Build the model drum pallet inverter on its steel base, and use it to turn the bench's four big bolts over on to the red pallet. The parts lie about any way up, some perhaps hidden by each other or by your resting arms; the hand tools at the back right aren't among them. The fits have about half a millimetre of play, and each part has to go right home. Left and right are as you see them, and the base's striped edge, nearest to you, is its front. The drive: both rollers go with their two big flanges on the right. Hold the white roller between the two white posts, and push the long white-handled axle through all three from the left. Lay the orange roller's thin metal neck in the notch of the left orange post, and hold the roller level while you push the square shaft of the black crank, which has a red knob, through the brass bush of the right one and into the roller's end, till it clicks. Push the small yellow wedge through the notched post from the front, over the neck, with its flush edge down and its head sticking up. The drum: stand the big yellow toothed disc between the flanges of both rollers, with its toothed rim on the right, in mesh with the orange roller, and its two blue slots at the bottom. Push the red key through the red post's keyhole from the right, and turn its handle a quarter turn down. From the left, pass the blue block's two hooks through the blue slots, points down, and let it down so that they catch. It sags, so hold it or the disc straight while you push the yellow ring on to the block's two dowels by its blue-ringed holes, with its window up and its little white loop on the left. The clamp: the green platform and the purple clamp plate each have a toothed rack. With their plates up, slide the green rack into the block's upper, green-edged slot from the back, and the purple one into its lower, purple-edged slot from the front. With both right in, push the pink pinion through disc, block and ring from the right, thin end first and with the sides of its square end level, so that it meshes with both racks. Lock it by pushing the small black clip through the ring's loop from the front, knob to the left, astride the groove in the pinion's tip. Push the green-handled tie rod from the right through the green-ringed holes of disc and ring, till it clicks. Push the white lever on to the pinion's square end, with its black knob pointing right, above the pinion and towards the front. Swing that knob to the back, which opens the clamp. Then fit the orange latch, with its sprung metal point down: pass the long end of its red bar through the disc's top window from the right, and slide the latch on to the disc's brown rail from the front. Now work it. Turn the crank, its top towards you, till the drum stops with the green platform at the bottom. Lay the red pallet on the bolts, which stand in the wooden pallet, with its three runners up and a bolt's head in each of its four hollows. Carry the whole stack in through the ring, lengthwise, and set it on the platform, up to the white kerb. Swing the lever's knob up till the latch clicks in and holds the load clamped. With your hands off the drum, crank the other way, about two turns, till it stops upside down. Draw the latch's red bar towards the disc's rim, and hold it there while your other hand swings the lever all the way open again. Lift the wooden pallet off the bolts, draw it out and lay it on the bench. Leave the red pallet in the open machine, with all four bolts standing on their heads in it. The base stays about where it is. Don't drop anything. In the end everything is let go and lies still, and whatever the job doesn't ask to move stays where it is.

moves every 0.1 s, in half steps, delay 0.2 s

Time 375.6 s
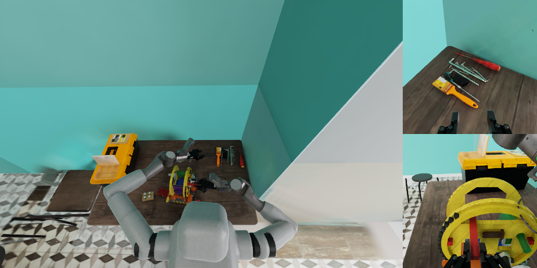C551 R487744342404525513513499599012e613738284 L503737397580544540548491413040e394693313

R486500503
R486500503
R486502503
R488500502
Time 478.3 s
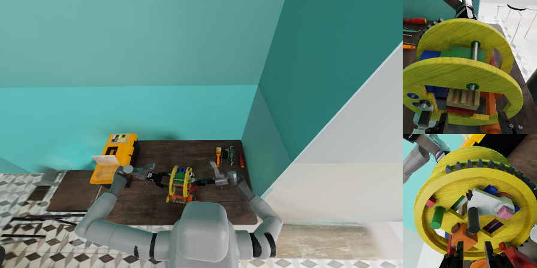C551 R486759350402517493509576564029e600747291 L444753352589545492496490401070e374700279

L497500514512514510500
L495500515513514512500
L498500511510512509500
L500500506506506504500
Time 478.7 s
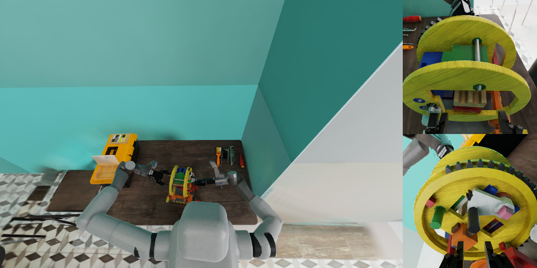C551 R486759350402517493509576564029e600747291 L444753355585551488488496401070e376695285

hold
hold
hold
hold
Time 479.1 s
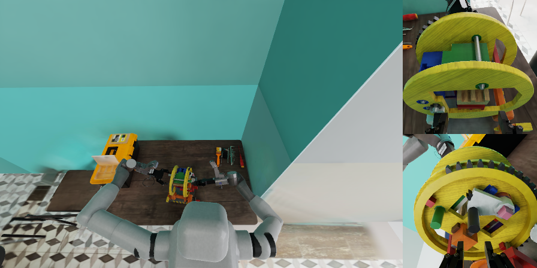C551 R486759350402517493509576564029e600747291 L444753356583554486484500401070e377692288

L512508498
L524514495
L526518490
L523518492496502501500
L517514494
L515512494
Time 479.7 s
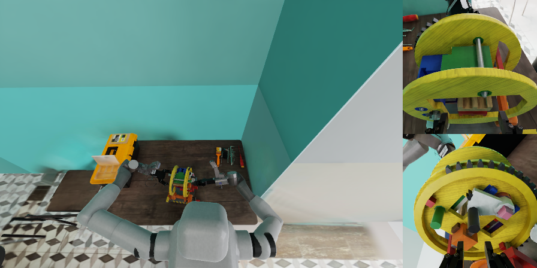C551 R486759350402517493509576564029e600747291 L448755356583554487484500401070e377692288

L512512493
L512512493
L512512493e505488509
L512510493e506488511
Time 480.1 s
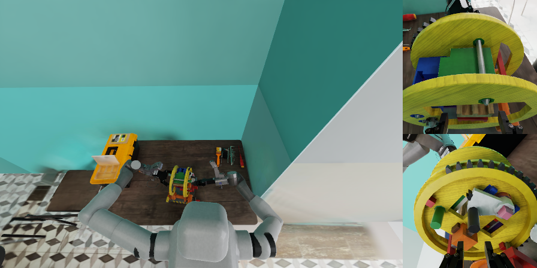C551 R486759350402517493509576564029e600747291 L451757356583554487484500401070e378692289

L505504496501502502460
L502500499500502500460
L502502499500500500460
L502502499500500500460
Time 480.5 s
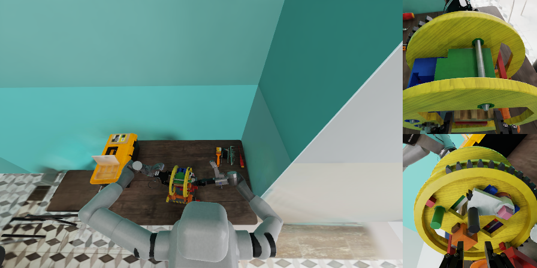C551 R486759350402517493509576564029e600747291 L452758355583555486484499401056e378691290

L501502497500500500460
L499502498498500501460
hold
hold
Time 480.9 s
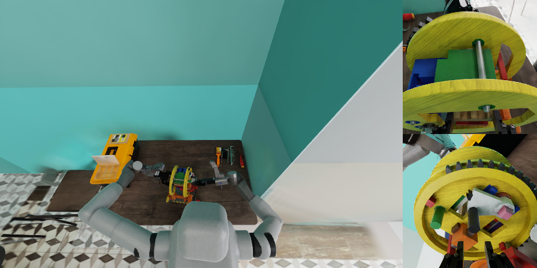C551 R486759350402517493509576564029e600747291 L452758355583555486484499401055e378691290

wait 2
L500498500
L500494500
L500490500
L501488502
L501484502
L501482502
